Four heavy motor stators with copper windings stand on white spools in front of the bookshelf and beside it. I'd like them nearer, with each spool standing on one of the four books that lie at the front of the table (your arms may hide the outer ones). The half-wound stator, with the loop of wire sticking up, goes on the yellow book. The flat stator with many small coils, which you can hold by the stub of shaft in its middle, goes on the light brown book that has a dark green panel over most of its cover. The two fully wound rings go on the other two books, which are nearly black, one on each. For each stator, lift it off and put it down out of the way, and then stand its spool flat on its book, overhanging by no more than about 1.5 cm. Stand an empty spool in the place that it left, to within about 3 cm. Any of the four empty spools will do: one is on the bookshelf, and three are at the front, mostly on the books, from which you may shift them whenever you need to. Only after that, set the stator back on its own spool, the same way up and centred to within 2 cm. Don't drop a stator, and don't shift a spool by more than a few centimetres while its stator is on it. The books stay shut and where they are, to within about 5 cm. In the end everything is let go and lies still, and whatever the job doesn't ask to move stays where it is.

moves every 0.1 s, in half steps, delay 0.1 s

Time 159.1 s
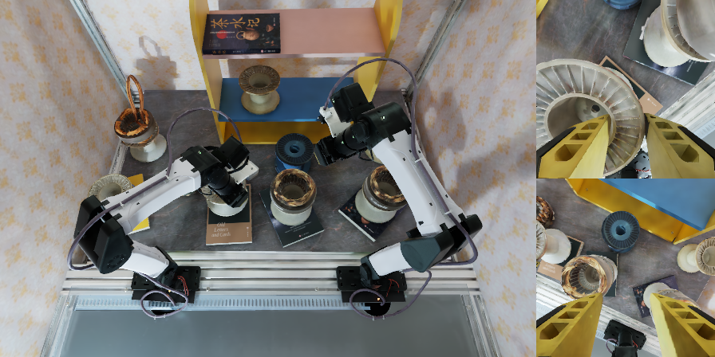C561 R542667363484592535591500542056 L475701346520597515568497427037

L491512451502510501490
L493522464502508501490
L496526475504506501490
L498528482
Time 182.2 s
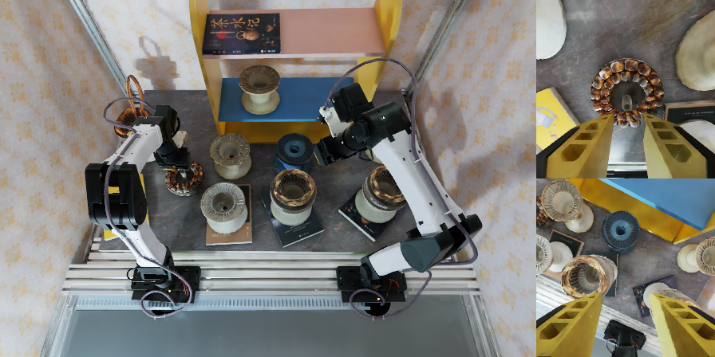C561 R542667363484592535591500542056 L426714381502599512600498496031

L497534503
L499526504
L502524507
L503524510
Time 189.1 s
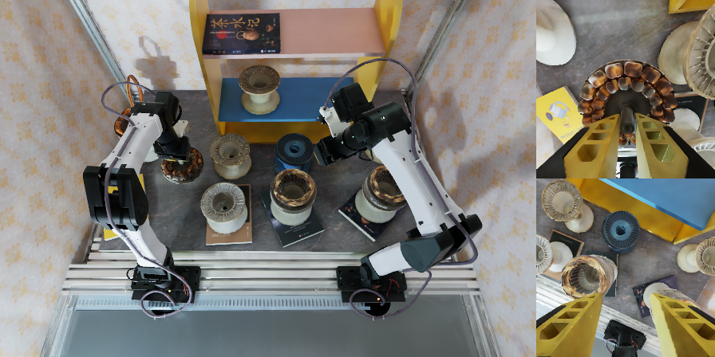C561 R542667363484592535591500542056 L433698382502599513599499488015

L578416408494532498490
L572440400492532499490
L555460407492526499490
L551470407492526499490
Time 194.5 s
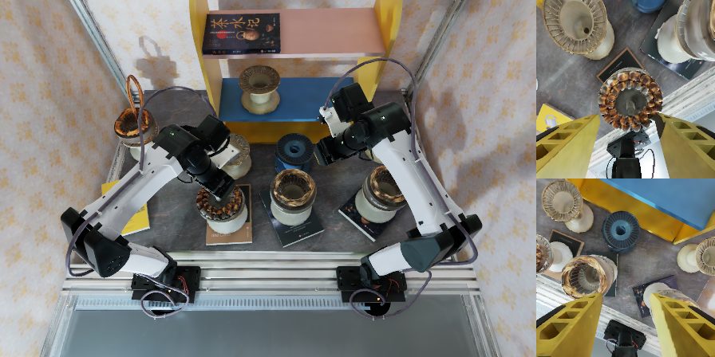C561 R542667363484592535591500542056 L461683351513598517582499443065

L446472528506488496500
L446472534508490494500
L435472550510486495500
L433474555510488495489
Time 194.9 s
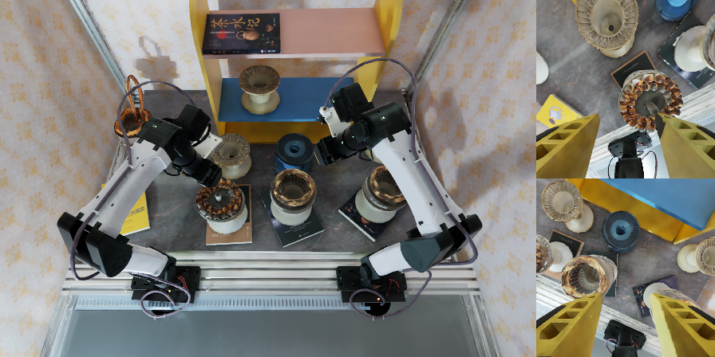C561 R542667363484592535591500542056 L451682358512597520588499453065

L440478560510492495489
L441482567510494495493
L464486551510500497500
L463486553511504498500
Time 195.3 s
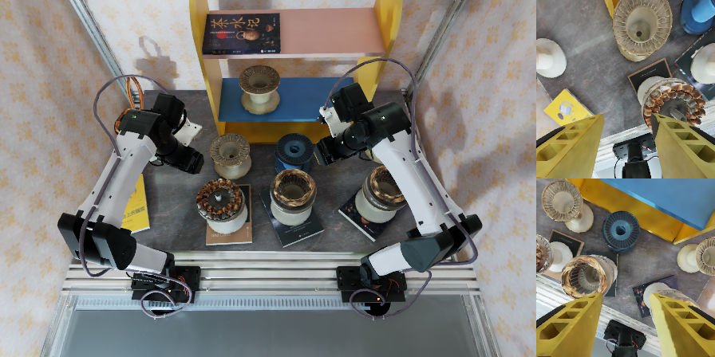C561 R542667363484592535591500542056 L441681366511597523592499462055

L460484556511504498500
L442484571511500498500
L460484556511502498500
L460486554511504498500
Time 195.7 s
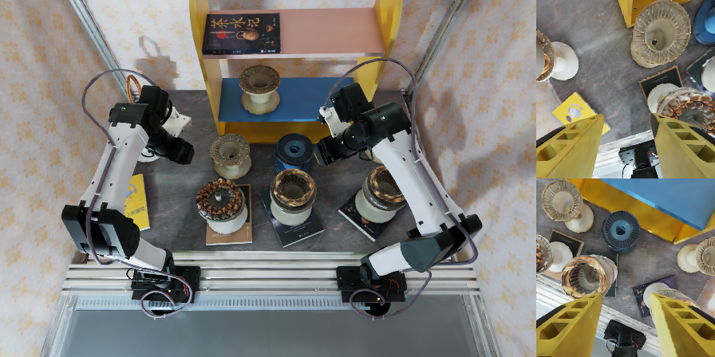C561 R542667363484592535591500542056 L433681374510596525594499465055

L458484555511506498500
L442482571511504499500
L458486555509506499500
L459488554507508498500
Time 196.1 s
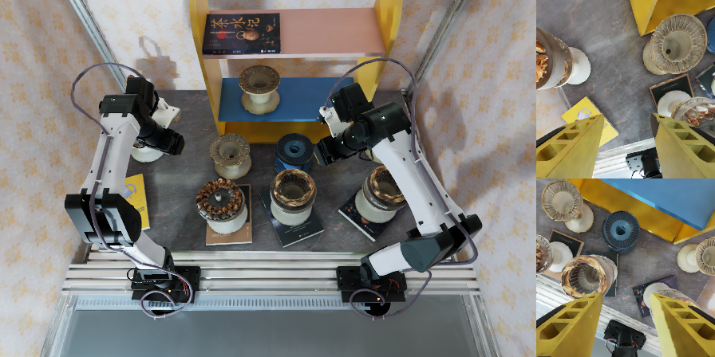C561 R542667363484592535591500542056 L425681382510596527594499467055

L455486552507508498500
L440484564506506500500
L436496565
L437504561501506498500
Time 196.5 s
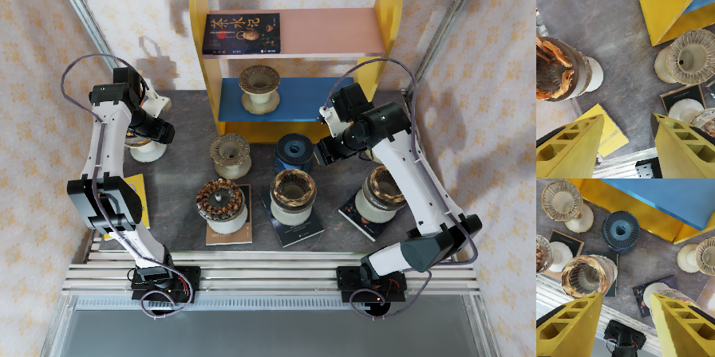C561 R542667363484592535591500542056 L417681392510595531594501467055

L439508555499508497500
L460504531497508497500
L463506530496506499500
L464506530495506496500
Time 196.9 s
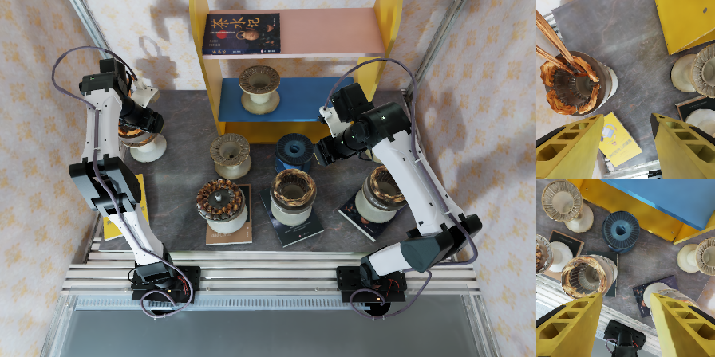C561 R542667363484592535591500542056 L408683401510595531594501467055

L458506536495504496500
L458512530493504496500
L476510509492504497500
L485508501493504496500
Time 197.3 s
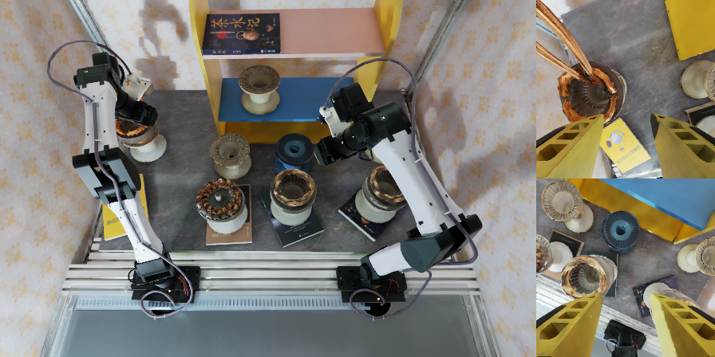C561 R542667363484592535591500542056 L401685409510594531595501468055

L489506501493504496500
L485508508495502496500
L484514505493502496500
L485514501493502496500
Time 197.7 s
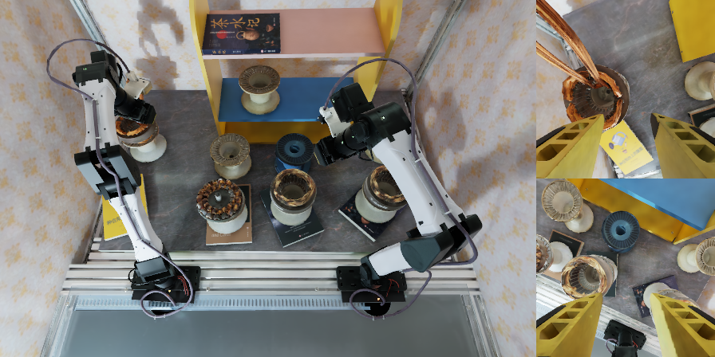C561 R542667363484592535591500542056 L400686411510595531595500468055

L487510502495502496500
L489508502495502496500
L489508502495502496500
L490508499495502496500
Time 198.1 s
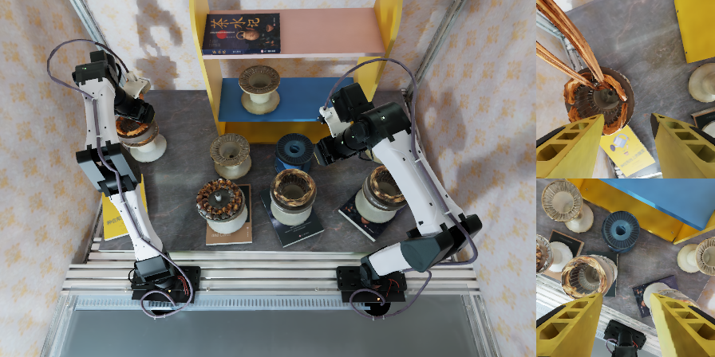C561 R542667363484592535591500542056 L398687414510595531595500469055

L492508491493502496500
L496504488493502496500
L498502489495502496500
L498502489495502496500
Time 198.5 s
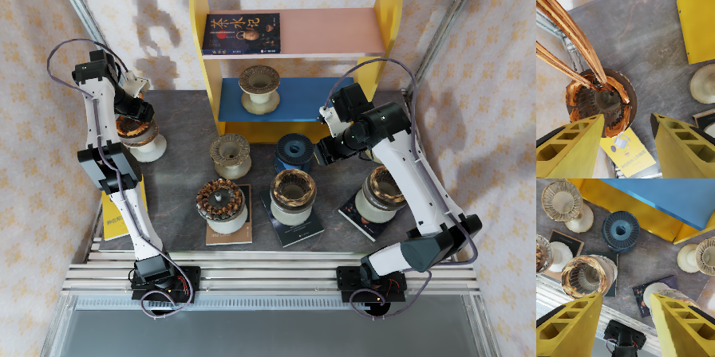C561 R542667363484592535591500542056 L398687414510595530595500469055

L498504489495502496500
L497504490495502496500
L498504493
L501502498
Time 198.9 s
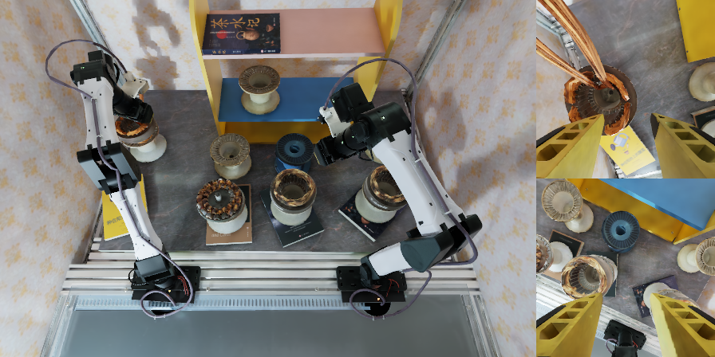C561 R542667363484592535591500542056 L397687413511595528595498469055

hold
hold
hold
hold
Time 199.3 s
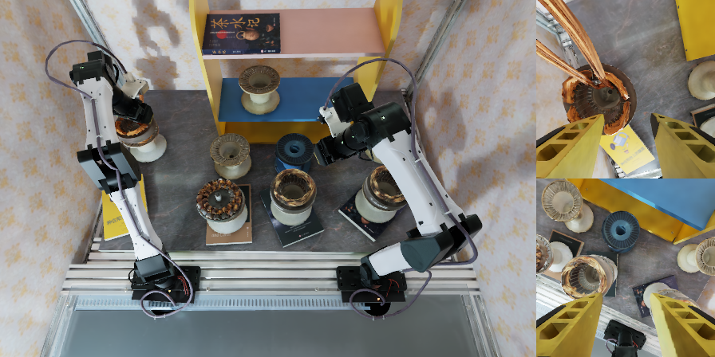C561 R542667363484592535591500542056 L397688413512595527595497468055

L500520506
L501542511
L504560514
L503546522508500503500
L504520531515500505500
L503498528519500506500
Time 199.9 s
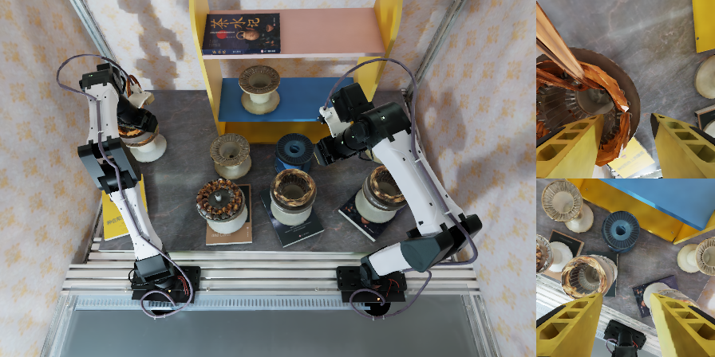C561 R542667363484592535591500542056 L397701412514597520595492469055

L504490527517500506500
L504488520515498505500
L506486519515498505500
L508490515511498504500
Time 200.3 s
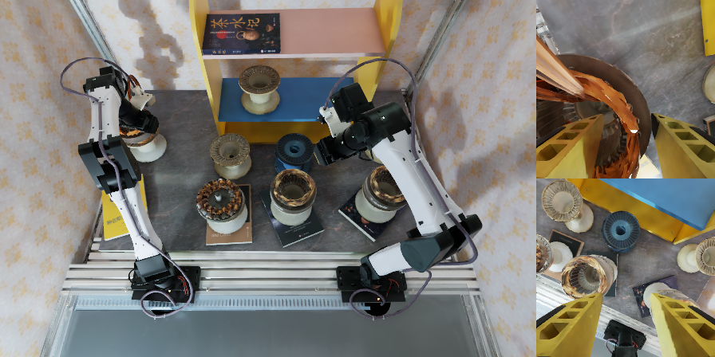C561 R542667363484592535591500542056 L397704414514597522595494469055

L510488514511498504500
L509488516513498505500
L512492515511500506500
L511486512511500506500
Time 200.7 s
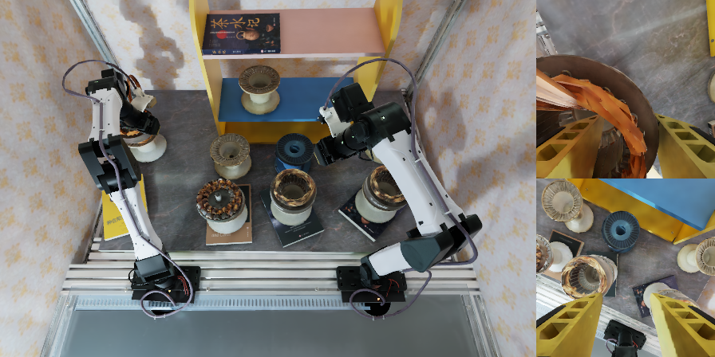C561 R542667363484592535591500542056 L396707415514597522595494469055

L510476514511498506500
L509476510511498504500
L508476507509498505500
L510476508509498505500
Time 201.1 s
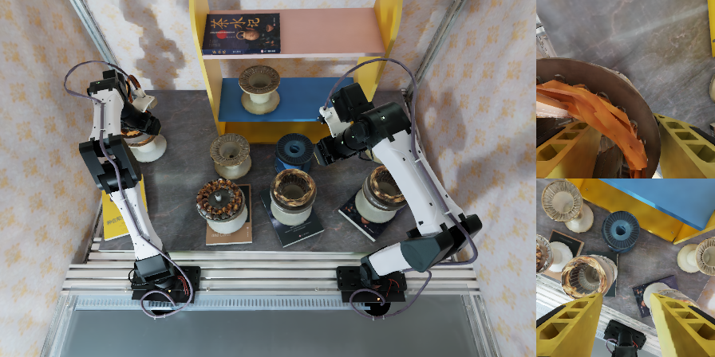C561 R542667363484592535591500542056 L397707416513596523595494468055

L508474507509498505500
L507476504509498505500
L503476503507498504500
L497482503505496504500
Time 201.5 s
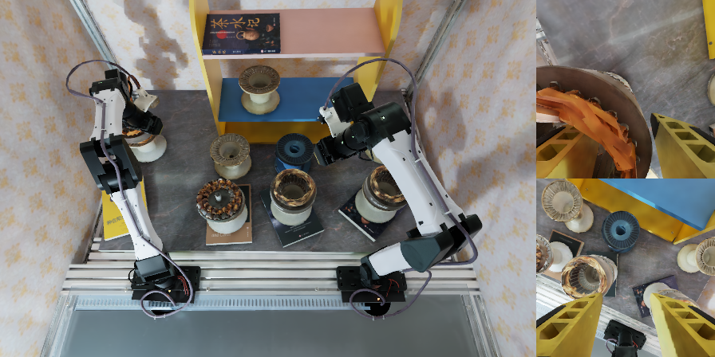C561 R542667363484592535591500542056 L399705416513596526594496468055

L493492502
L495500503
L496502501
hold
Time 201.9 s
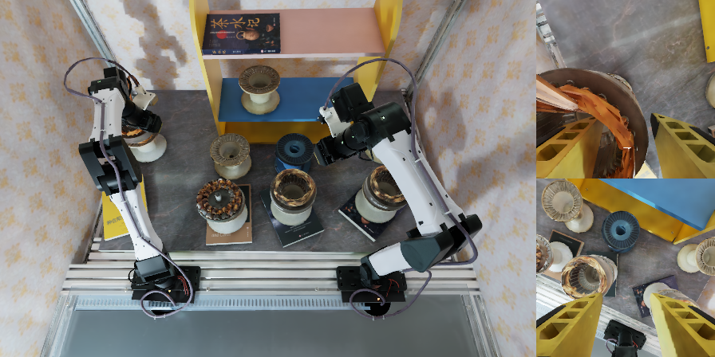C561 R542667363484592535591500542056 L398704417511596527595497469055

hold
hold
L500502500500502500460
L500502500500502500460
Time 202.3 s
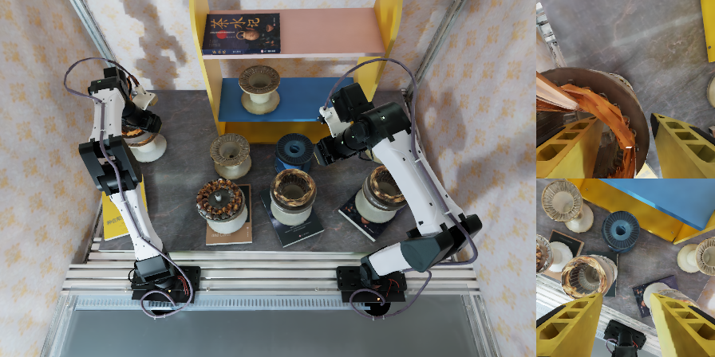C561 R542667363484592535591500542056 L398704416512596527595497469036

L499502502500502500464
L495500503502502501467
L495500503502502501467
L495500503501502503467
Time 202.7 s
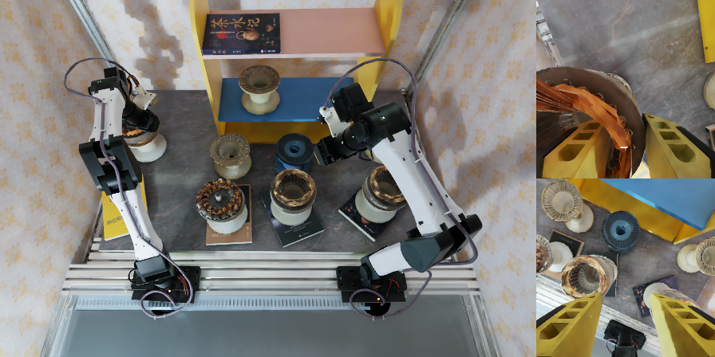C561 R542667363484592535591500542056 L399704416512596527595496470034

L497480503
L499458502
L497438503
L497418501
L497420503508502503490
L497422501511502504490
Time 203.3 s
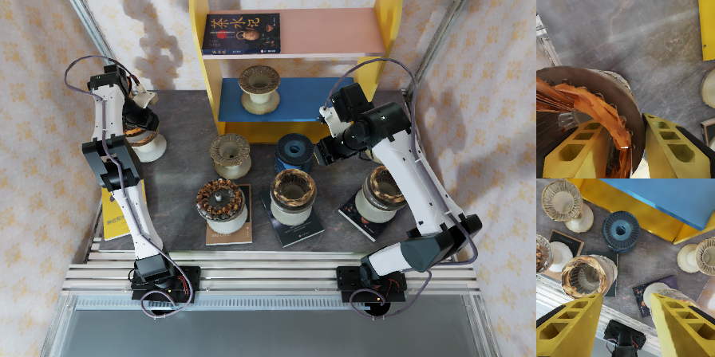C561 R542667363484592535591500542056 L399703416514597520595493470034

L496424505515502505490
L497426509519502506490
L494426517523502506490
L493426521525502506490
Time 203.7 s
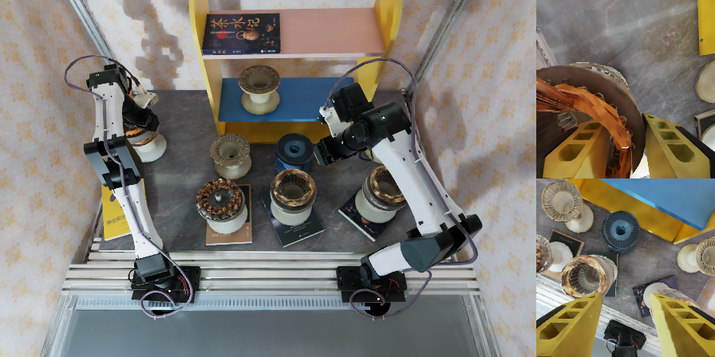C561 R542667363484592535591500542056 L399703414515598516595491470033

L493428521525502506490
L497430522523502506490
L497438520523502506490
L497448516519502506490
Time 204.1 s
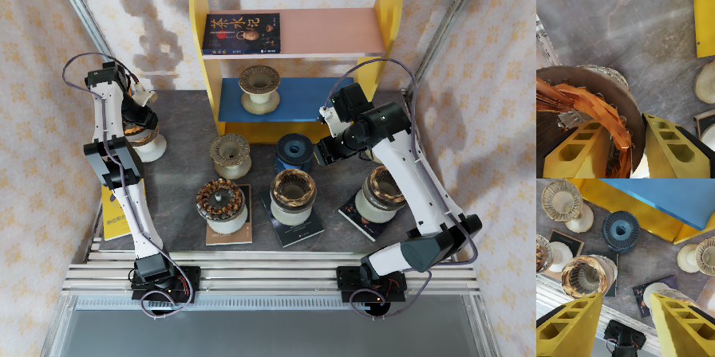C561 R542667363484592535591500542056 L399699415514597520595493470033

L497464508513502505490
L498468506511500504490
L498468506511500504490
L498470506511500504490
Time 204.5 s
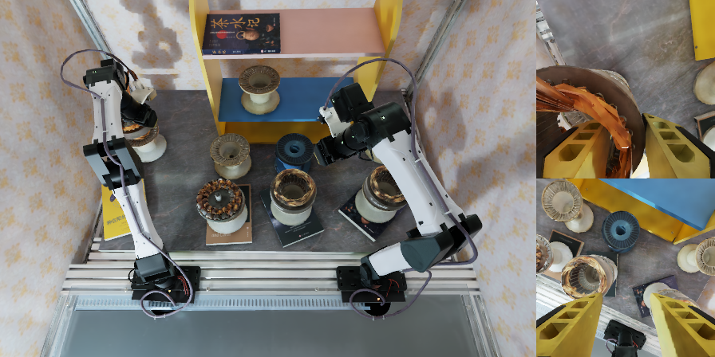C561 R542667363484592535591500542056 L399698416513597522595494469033

L497480508509500503490
L497494508
L497510509
L497522508
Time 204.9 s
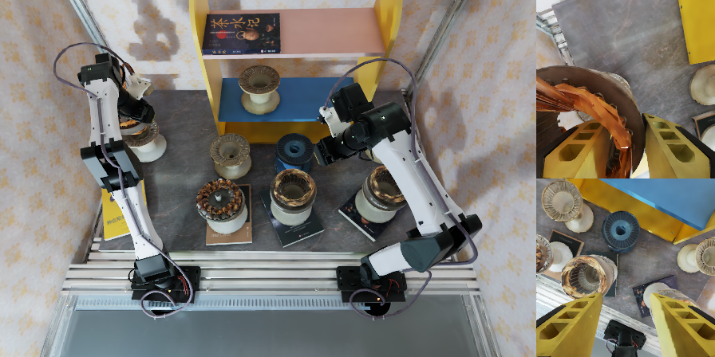C561 R542667363484592535591500542056 L399691416512595528595497469033

L498526506
L499524504
L499520504
L499516504
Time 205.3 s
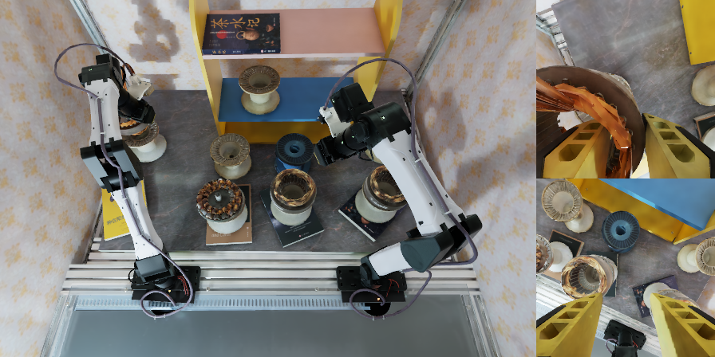C561 R542667363484592535591500542056 L399693416512595527595497469033

L496514505
L497512503
L497512501
L500512500
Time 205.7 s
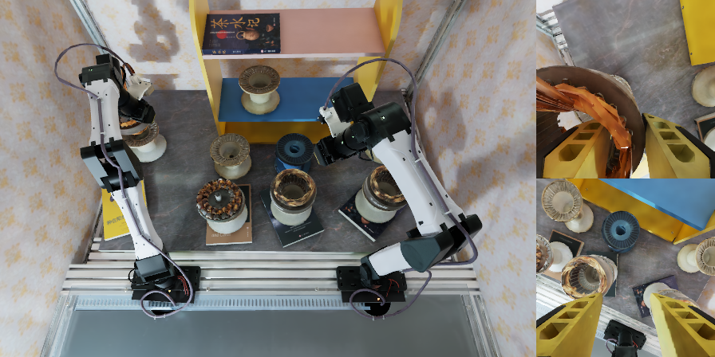C561 R542667363484592535591500542056 L399693416512595528595497469033

L500512500
L506512483496494499490
L512512466496488499490
L524506441496476499490
L537470417500466500490
L531430439509470503490
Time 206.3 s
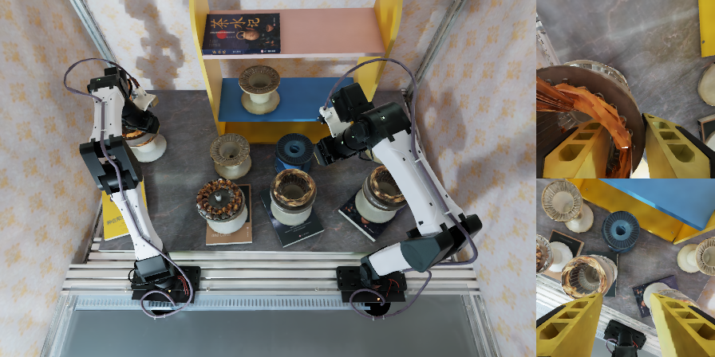C561 R542667363484592535591500542056 L400703410512597522597494475033

L543436436508464503490
L547454438508458503490
L540472438503460503490
L543480428499454502490
